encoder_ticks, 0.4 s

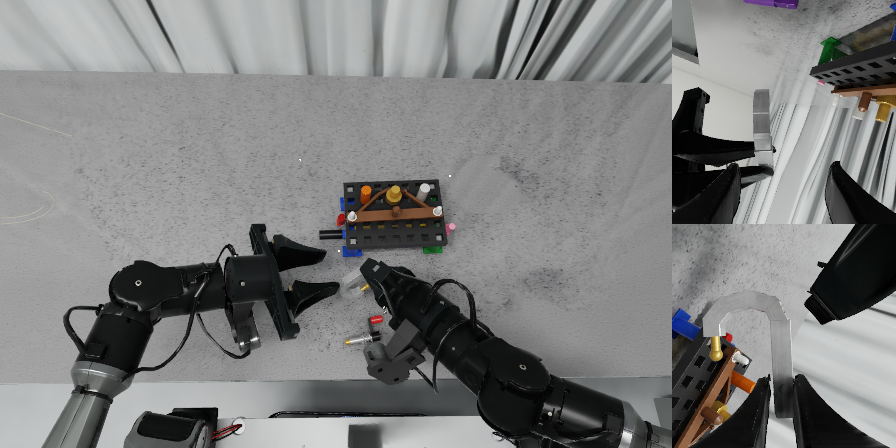R joints 65 68 -53 -51 32 -48, 216 5 184, 66 58 -48, 17 51 84, 11. L joints -9 64 -45 -73 64 -106, 213 72 180, 20 -88 -42, 88 36 -32, 48. Camera 61 52 740, 37 0 -93, 2 -100 0
2787,2825,1444,1469,2409,1505,11,1946,2781,1535,1222,2781,836,48

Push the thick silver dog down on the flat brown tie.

2787,2825,1444,1468,2409,1507,0,1946,2777,1542,1210,2808,814,47
